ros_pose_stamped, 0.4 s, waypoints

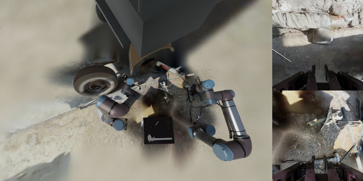R 372 -255 301, 0 1 -100, 100 -3 0, 24. L 566 421 39, 38 14 -91, -35 94 0, 26. Camera 90 299 1480, 22 1 -97, 5 -100 0
right_pose: {position: {x: 0.3723, y: -0.2553, z: 0.3013}, orientation: {x: -0.718, y: -0.696, z: -0.001, w: 0.003}}
right_gripper: {position: 0.0240}
left_pose: {position: {x: 0.5659, y: 0.4206, z: 0.0395}, orientation: {x: -0.176, y: 0.962, z: 0.035, w: 0.205}}
left_gripper: {position: 0.0256}

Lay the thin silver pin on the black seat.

right_gripper: {position: 0.0241}
left_pose: {position: {x: 0.5785, y: 0.4292, z: 0.0216}, orientation: {x: -0.178, y: 0.962, z: 0.038, w: 0.204}}
left_gripper: {position: 0.0251}
